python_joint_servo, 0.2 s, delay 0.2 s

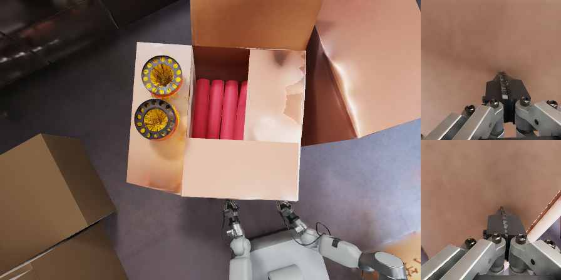R joints -47 66 -54 58 24 24 41, 440 -43 416, 88 31 -34, 43 -84 33, 0. L joints 63 -71 3 -58 -55 -27 -4, 512 220 424, 92 -2 -39, 15 -90 40, 0. Camera 723 268 1794, 8 -2 -100, -24 -97 0
right.servo_j([-0.817, 1.151, -0.949, 1.011, 0.420, 0.423, 0.713])
right.gripper.move(0.000)
left.servo_j([1.096, -1.247, 0.051, -1.015, -0.953, -0.469, -0.068])
left.gripper.move(0.000)

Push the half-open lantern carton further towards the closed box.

right.servo_j([-0.819, 1.157, -0.949, 1.006, 0.416, 0.424, 0.723])
left.servo_j([1.096, -1.250, 0.051, -1.007, -0.952, -0.473, -0.061])
